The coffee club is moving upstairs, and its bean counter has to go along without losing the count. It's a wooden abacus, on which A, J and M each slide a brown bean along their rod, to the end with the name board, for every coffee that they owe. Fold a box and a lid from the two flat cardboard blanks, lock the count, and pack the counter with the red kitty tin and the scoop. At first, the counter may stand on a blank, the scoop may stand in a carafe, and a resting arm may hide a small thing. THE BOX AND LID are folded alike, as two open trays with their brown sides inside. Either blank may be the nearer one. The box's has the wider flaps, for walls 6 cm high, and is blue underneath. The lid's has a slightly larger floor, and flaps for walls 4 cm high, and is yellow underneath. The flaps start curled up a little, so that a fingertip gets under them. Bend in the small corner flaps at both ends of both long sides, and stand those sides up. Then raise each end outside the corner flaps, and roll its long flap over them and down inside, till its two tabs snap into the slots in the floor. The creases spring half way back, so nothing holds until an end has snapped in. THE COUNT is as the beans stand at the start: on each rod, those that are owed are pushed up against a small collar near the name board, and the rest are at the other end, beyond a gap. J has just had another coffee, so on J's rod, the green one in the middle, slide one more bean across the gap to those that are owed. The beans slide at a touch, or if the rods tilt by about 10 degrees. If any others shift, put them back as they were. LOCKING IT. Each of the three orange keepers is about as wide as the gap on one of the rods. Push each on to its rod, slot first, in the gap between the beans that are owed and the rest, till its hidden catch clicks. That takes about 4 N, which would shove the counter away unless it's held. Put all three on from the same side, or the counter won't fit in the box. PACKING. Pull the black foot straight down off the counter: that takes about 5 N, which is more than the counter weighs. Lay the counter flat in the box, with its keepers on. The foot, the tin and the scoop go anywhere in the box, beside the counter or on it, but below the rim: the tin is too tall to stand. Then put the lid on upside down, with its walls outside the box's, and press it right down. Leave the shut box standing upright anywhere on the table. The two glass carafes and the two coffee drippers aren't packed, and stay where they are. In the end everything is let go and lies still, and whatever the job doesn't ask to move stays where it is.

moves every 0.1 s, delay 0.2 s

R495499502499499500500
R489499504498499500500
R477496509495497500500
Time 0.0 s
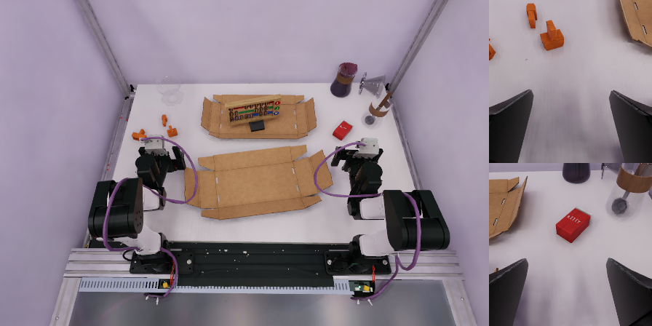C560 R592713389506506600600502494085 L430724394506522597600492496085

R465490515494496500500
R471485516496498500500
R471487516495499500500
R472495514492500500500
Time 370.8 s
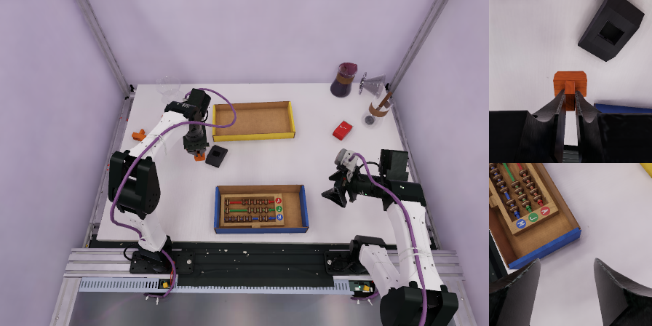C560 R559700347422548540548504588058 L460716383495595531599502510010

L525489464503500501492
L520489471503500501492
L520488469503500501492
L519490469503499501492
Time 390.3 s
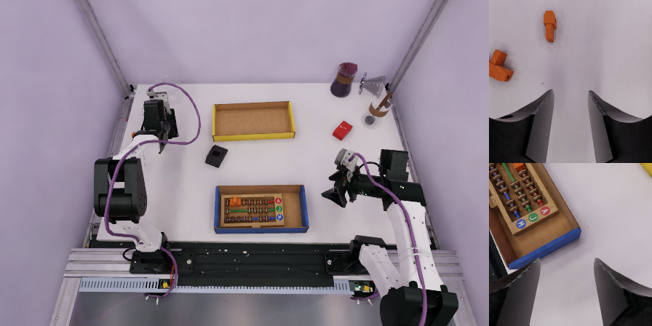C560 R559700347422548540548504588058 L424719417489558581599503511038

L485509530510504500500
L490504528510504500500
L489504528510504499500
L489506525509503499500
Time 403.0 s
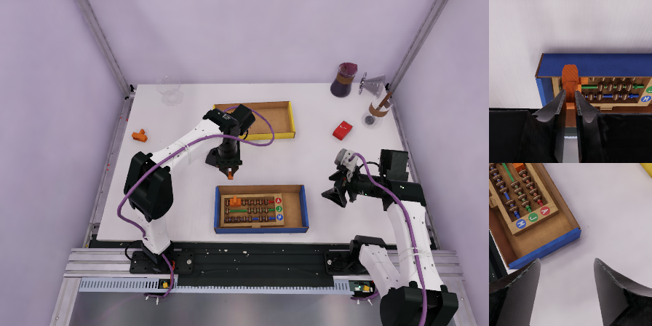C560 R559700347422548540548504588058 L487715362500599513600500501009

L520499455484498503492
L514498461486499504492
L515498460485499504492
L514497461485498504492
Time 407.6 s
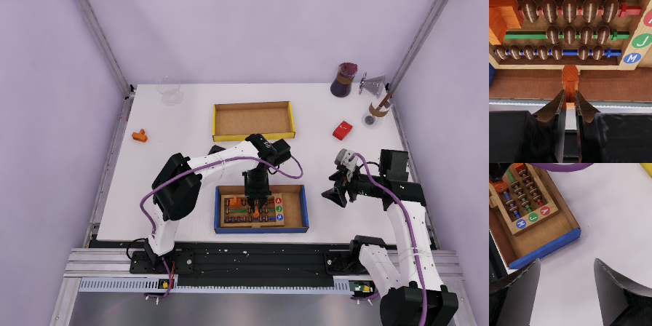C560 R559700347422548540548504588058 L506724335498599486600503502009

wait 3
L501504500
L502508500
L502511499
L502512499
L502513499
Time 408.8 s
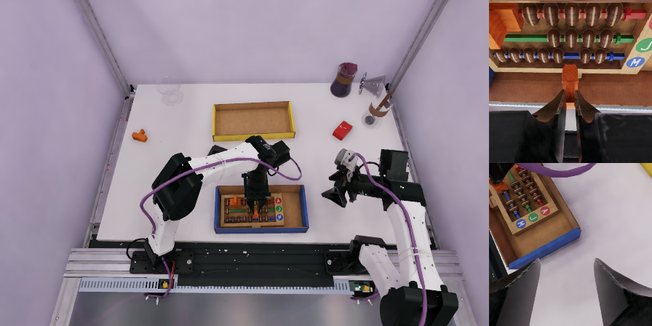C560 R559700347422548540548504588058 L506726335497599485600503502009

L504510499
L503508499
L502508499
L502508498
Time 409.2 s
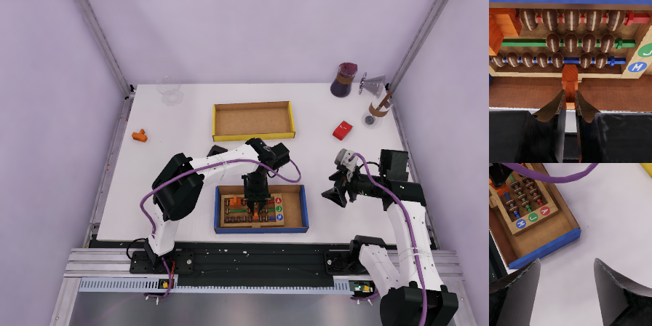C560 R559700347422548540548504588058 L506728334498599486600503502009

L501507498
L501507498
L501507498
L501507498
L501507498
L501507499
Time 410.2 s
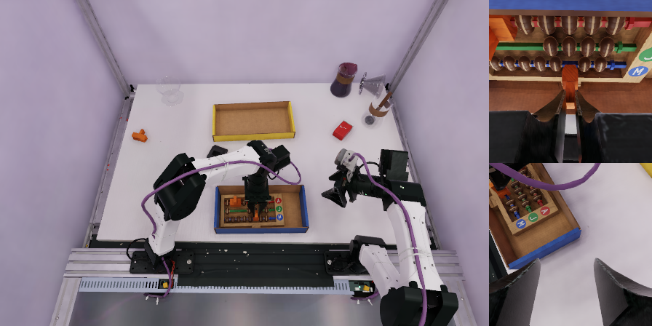C560 R559700347422548540548504588058 L506730334497599485600503502009

hold
L500503502
L500506503
L499506502
L498505500
L498503499
L499501498
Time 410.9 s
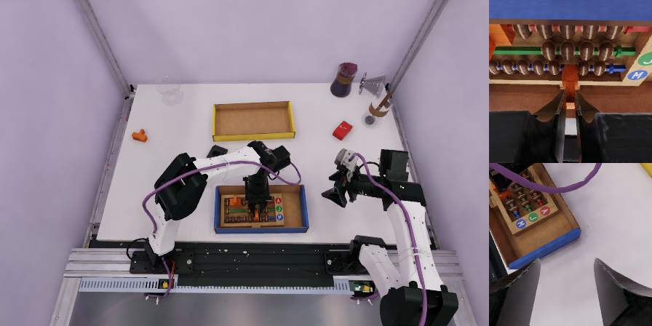C560 R559700347422548540548504588058 L507732334497599485600503502009

L501500499
L502500499
L502500500
L502501502
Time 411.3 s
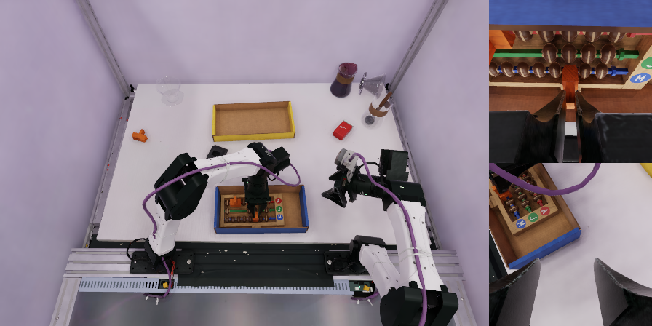C560 R559700347422548540548504588058 L506732334497599485600503502009

L501501503
L500502504
L500505502
L500508500
L499512500
L499516501
L500516502
L500516502
L499515502
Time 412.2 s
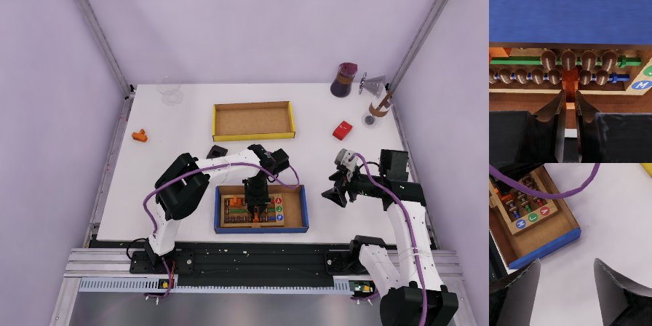C560 R559700347422548540548504588058 L506735334498599485600503502009

L499515502
L499515502
L499515502
L499515501
L499507501
L499499501
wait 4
L501495501500500500514
L501491501500500500506
L500489501500500500517
L500487501500500500508
L502471502501500499508
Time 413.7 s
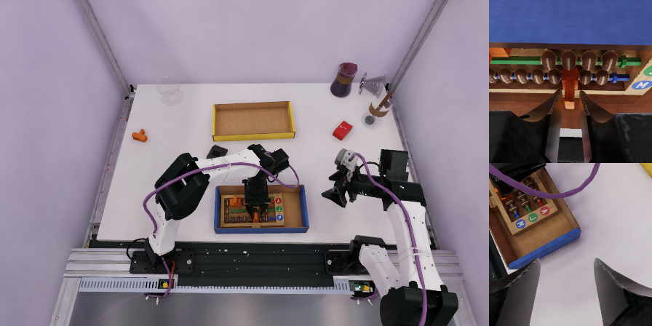C560 R559700347422548540548504588058 L506734333497599485600503502018

L502455503
L494447509
L483447513503501499500
L467458519504502500500
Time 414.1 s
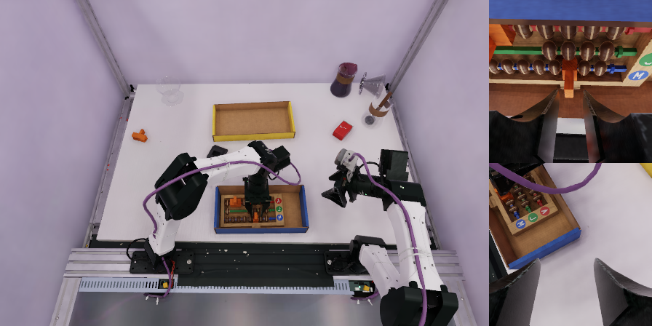C560 R559700347422548540548504588058 L508728335498599485600503502026

L457466526505503499500
L454472532507504498500
L462480525506505499500
L462485522506507500507
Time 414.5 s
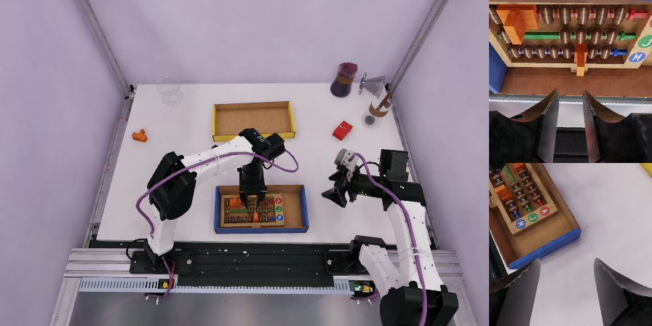C560 R559700347422548540548504588058 L500720341500599486600501503026

L461487523506508501507
L455487527507507500505
L461486525507505500500
L461485525508506500500
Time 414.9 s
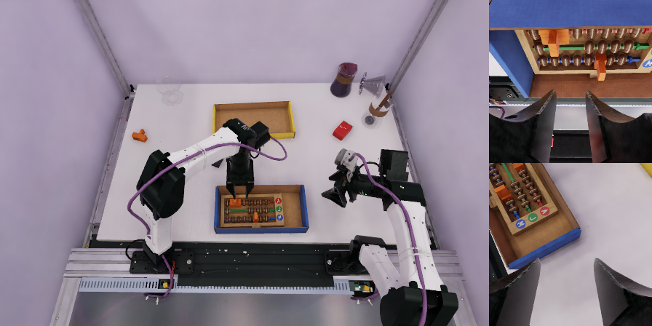C560 R559700347422548540548504588058 L491718347499599489600501500032

L462485525508507499500
L457486529508508499500
L462487525508506500500
L462487526509507500506
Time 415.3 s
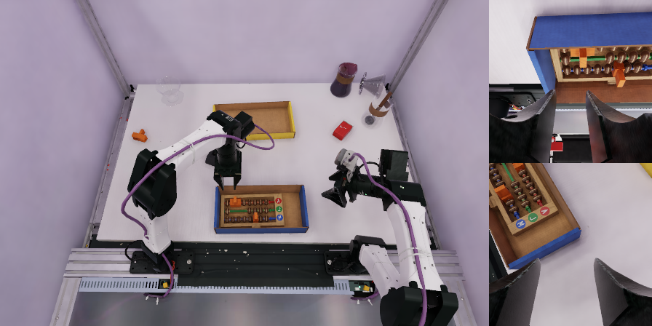C560 R559700347422548540548504588058 L481717354500600492600500498032

L463488525509508500506
L458488529509508500505
L463489526509505500500
L463490528509506500500
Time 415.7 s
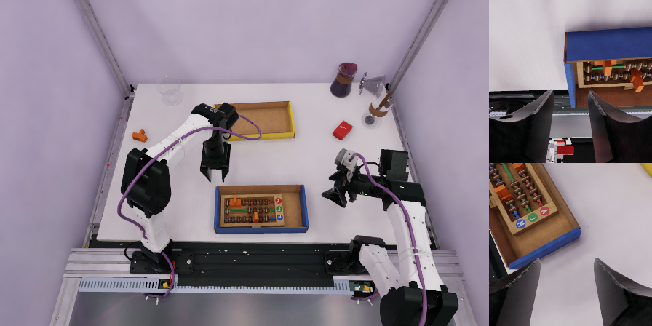C560 R559700347422548540548504588058 L472716361500600495600499495038

L465491529510507499500
L460491533511508499500
L466491529510506499500
L466492530511507499500
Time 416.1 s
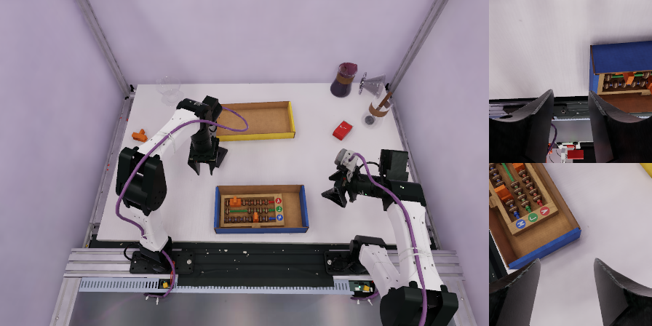C560 R559700347422548540548504588058 L462716367501600498600499492038

L466492532511507500500
L461494537511507500500
L467493532510506500500
L467495535510506500500
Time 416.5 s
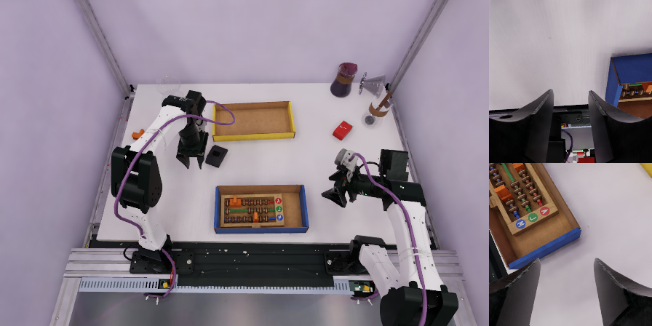C560 R559700347422548540548504588058 L452716374502600503599498489038

L467497535510507500500
L461497539510507500500
L466496534510506500500
L467496535510506500500
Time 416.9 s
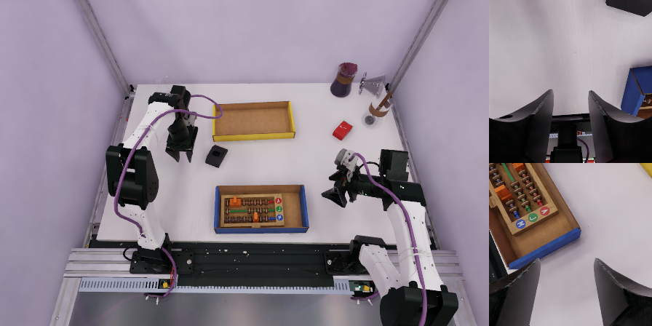C560 R559700347422548540548504588058 L444717380503600506599498487038

L468496535510507499500
L463496540510507499500
L468496535509506499500
L467496534510506499500
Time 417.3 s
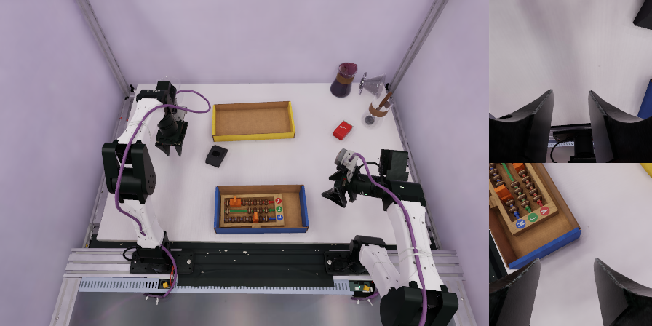C560 R559700347422548540548504588058 L433719388503599511599499484038

L467495534510507499500
L463494538511507498500
L467494534510506499500
L467496533510506499500
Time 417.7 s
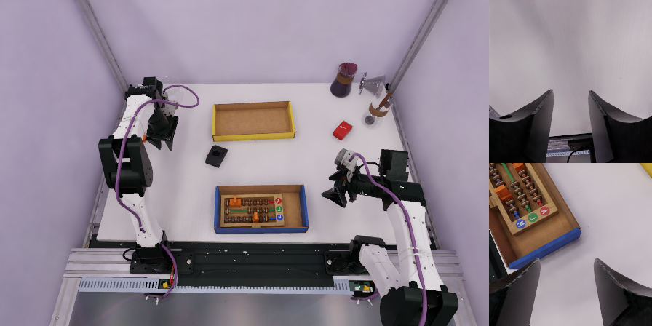C560 R559700347422548540548504588058 L425720395504599514598498481038

L467496533510507499500
L463496538511507499500
L467495532510505499500
L466499530509505500500
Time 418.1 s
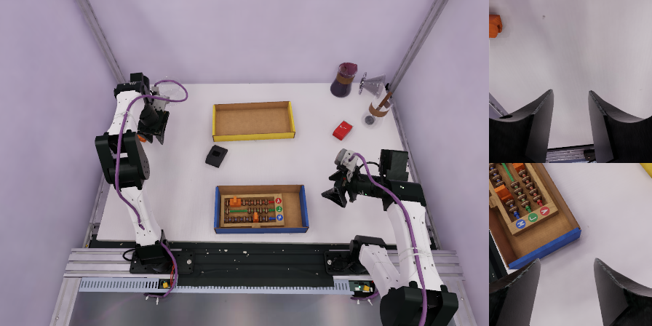C560 R559700347422548540548504588058 L415721404506598519597498478038

L467501530509506500500
L465503534509506499500
L469502528508505499500
L471503523507505499500
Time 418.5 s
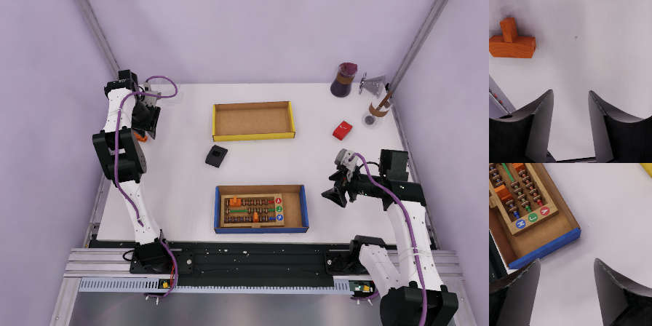C560 R559700347422548540548504588058 L406724411508597524597499475038

L477501518506505500500
L480498519507505500500
L482498517506504500500
L483498514506503499500
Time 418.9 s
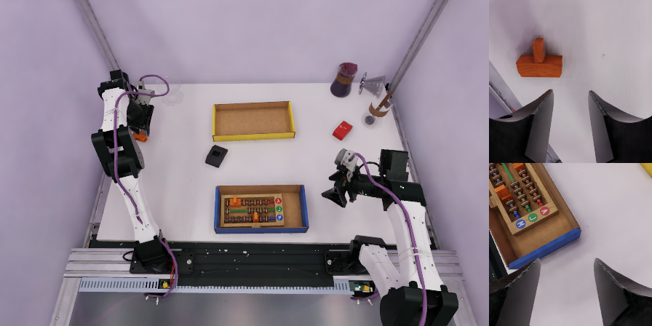C560 R559700347422548540548504588058 L400728417508596526596499473038

L484497512505502499500
L485496510505502499500
L486495511505502500500
L486495510505502500500
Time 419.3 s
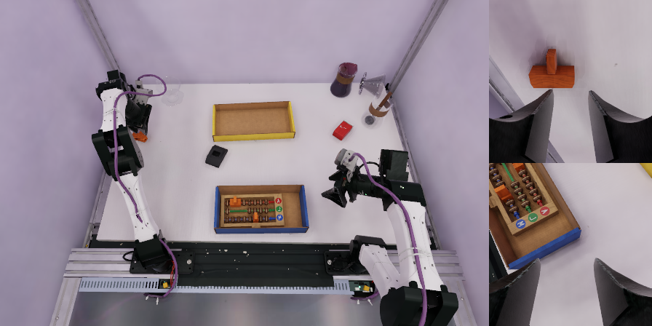C560 R559700347422548540548504588058 L397731419509596527596499472038

L486495510505502500500
L488494508505502500500
L489493506504502500500
L491492505504502500500
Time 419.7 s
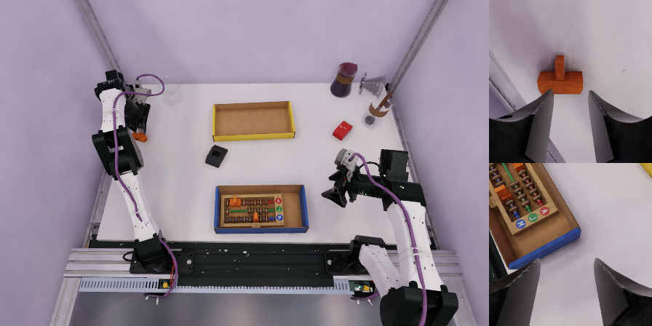C560 R559700347422548540548504588058 L395732421509596528596499471038

L492491505504502500500
L493492504504501500500
L493492504504501499500
L493492504504501499500
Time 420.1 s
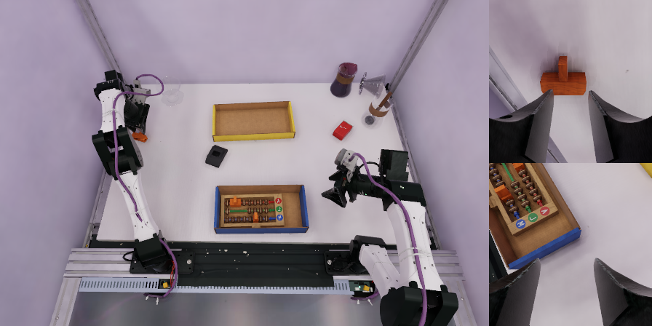C560 R559700347422548540548504588058 L395732421510595528596499471038

L493492504504501499500
L492492504504501500500
L492492504504501500500
L492492504504501500500
L494492505503501500500
L495492505503501500500
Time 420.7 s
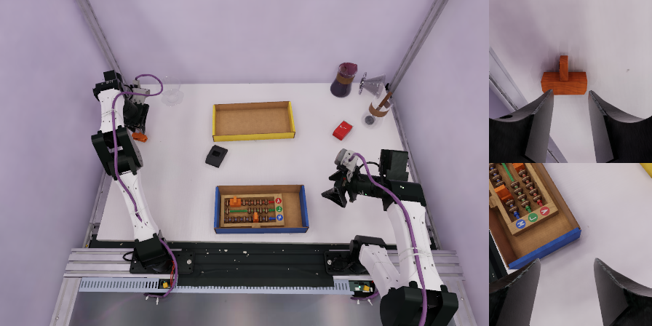C560 R559700347422548540548504588058 L394732421510595529596499471038

L496492505503501500500
L496494503
L497495502
L496495503
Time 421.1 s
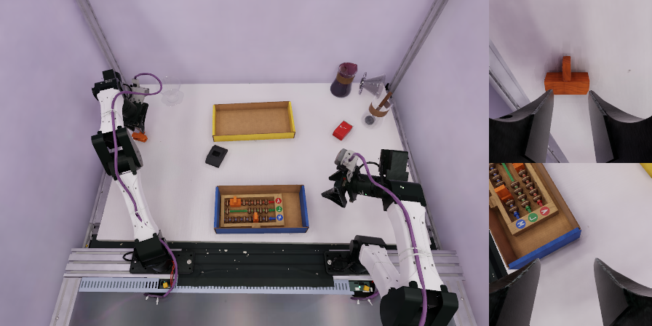C560 R559700347422548540548504588058 L394731422510595529596499471038

L496495503
L496495503
L496495503
L496495503
L496495503
L496495502
L497497502
L498498501
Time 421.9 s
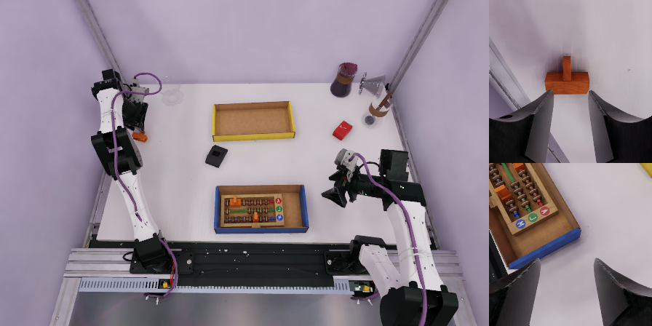C560 R559700347422548540548504588058 L393730422510595530595499470038

hold
hold
hold
hold
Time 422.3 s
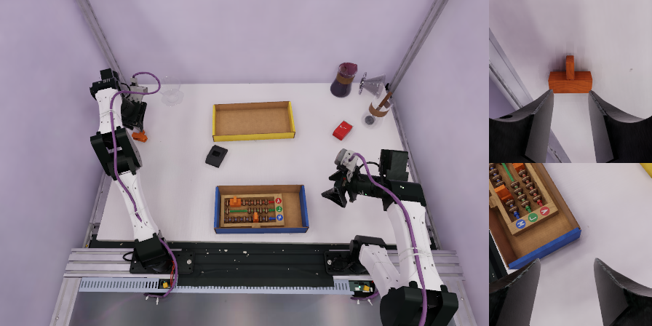C560 R559700347422548540548504588058 L393730422510595531595499470038

hold
L501507506
L502512510500499500500
L502514511
L504516508
L505513506
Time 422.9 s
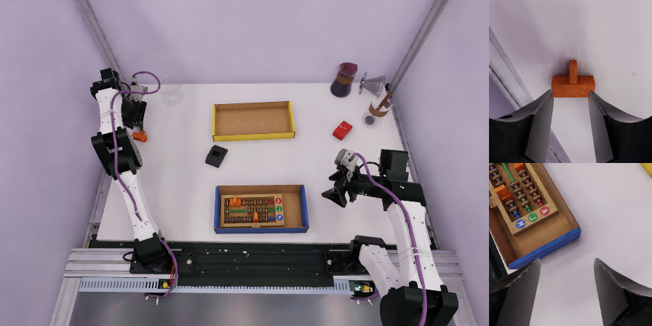C560 R559700347422548540548504588058 L392732425510594531595500470038

L505509507
L505506507
L505508507
L505510507
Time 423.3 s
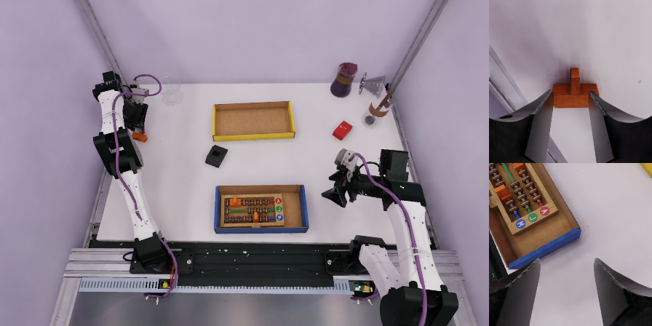C560 R559700347422548540548504588058 L392735425511595530595499470038

L505512506
L505515505
L506515503
L506512503
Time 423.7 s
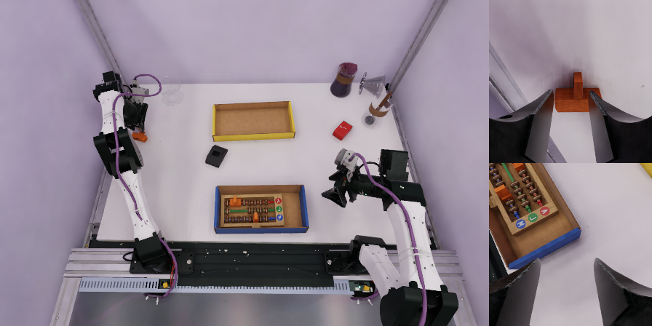C560 R559700347422548540548504588058 L391736426510594532595500470038

L506509503
L506507503
L506507502
L506506503
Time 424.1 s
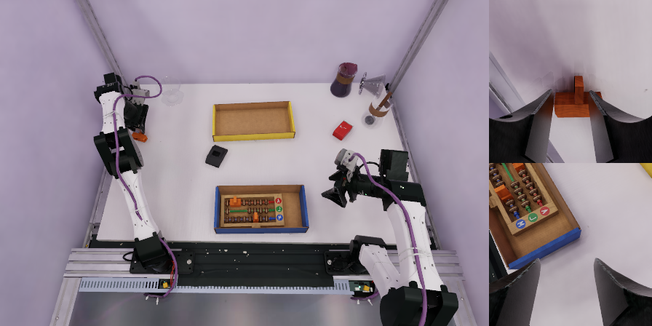C560 R559700347422548540548504588058 L391738426510594531595499470038

L506506503
L506506502
L506506502
L506506502
L506506502
L506506502
L506506502
L506506502
L506506502
L506506502
L506506501
L505505501
L503502500
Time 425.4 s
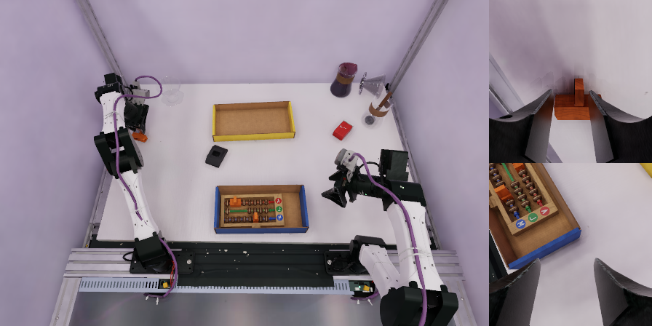C560 R559700347422548540548504588058 L392739427510594531596499471038

hold
hold
hold
hold
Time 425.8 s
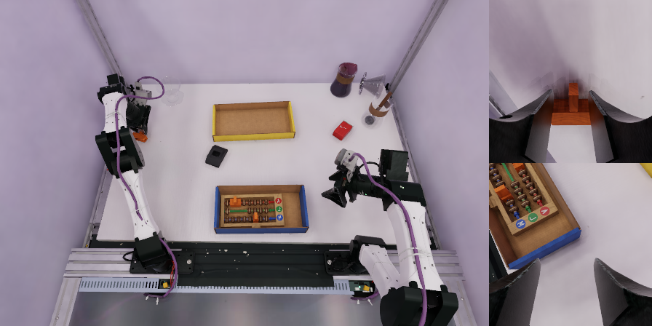C560 R559700347422548540548504588058 L393740427511594531596499471038

hold
L499498500
L499497500
L499497501
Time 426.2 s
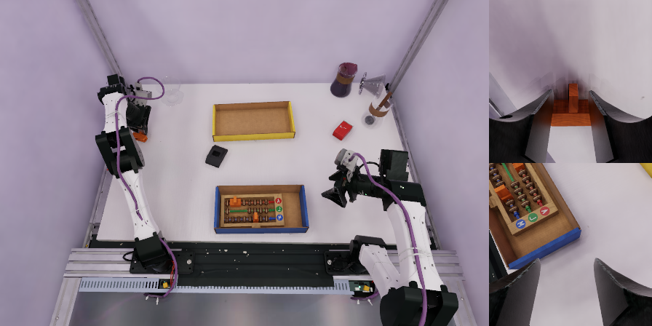C560 R559700347422548540548504588058 L393740427511595531596498471038

L499497500501500501487
L499497500501500501487
L499497500501500501490
L500494500
L500494500
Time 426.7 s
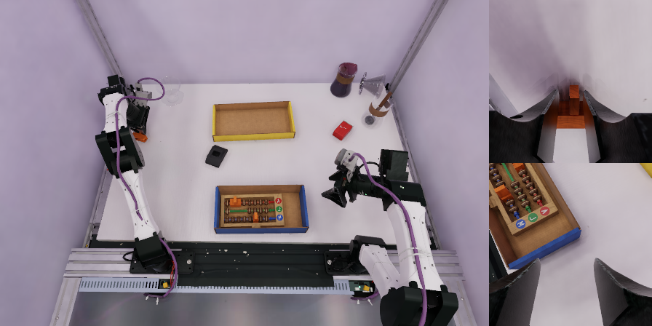C560 R559700347422548540548504588058 L393741427510595531596499471026

L500494500
L500494500501500501487
L500495500501500501487
L501494500500500500491
L501494499
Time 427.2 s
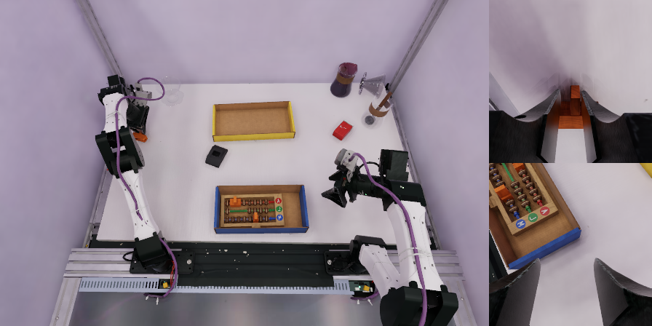C560 R559700347422548540548504588058 L393741427510594531596500471014

L500494499
L500494499
L501494499500500500487
L500494499500500500487
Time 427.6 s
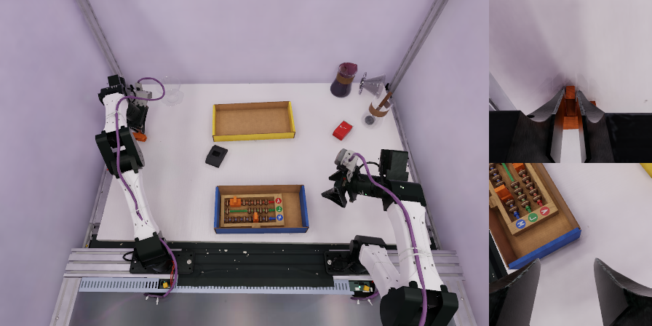C560 R559700347422548540548504588058 L393741427510594531596500471013

L500494499500500500492
L500494499500500500492
L500495499500500500492
L501484499506499499492
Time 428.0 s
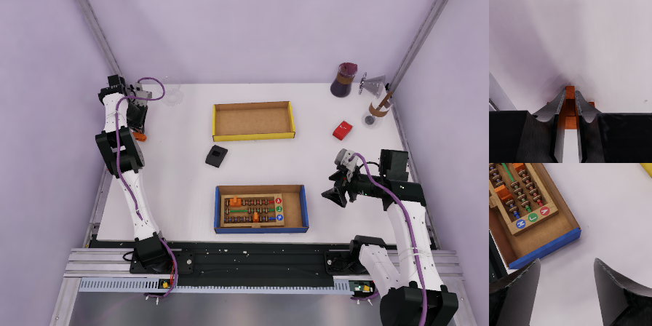C560 R559700347422548540548504588058 L393741427510594531596500471010

L502474499512497499492
L506471500519495498492
L510469505525494497492
L510467516532494498492
L509466523536494498492
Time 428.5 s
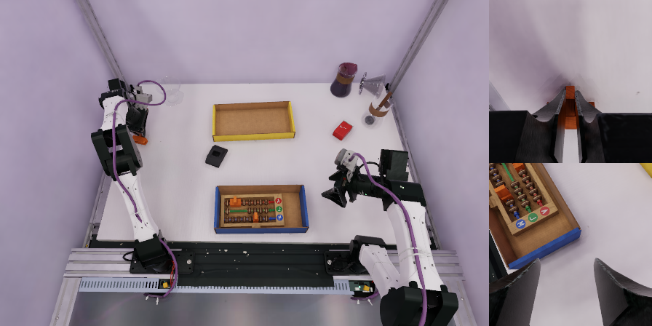C560 R559700347422548540548504588058 L396740421510593536597499474010

L509466527538494498492
L510466527538494498492
L512467527538494498492
L512468525538494497492
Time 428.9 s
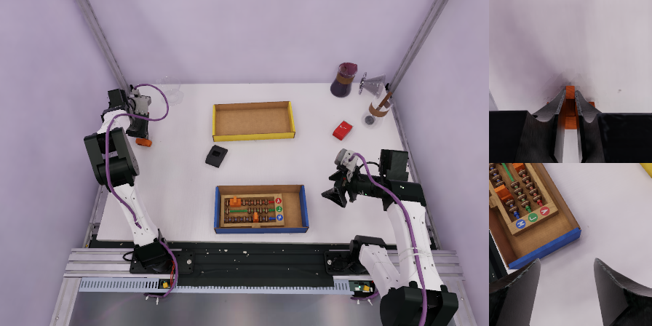C560 R559700347422548540548504588058 L399737420508581558598503482010

L514469524537494497492
L517469522537495497492
L519470521536496497492
L519470518535496497492
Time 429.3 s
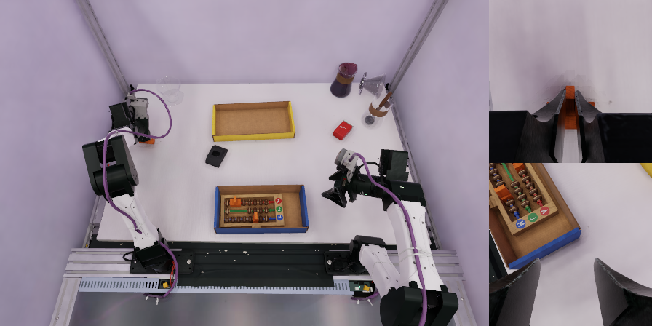C560 R559700347422548540548504588058 L402734422503562579600505492010

L518471515534495498492
L516471512534494498492
L514473511532493498492
L511474512532493498492
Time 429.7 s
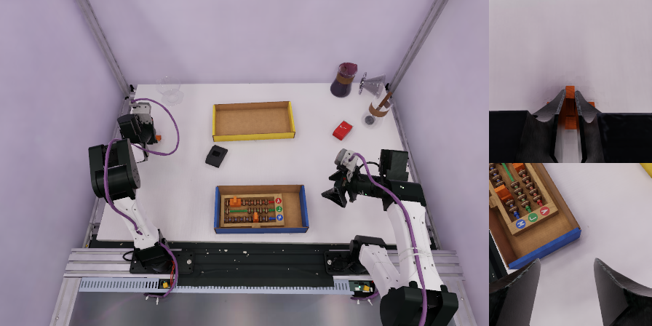C560 R559700347422548540548504588058 L408732423501539592600504497010

L506479513528493499492
L504484511524493500492
L503490509520494500492
L504495507517495500492
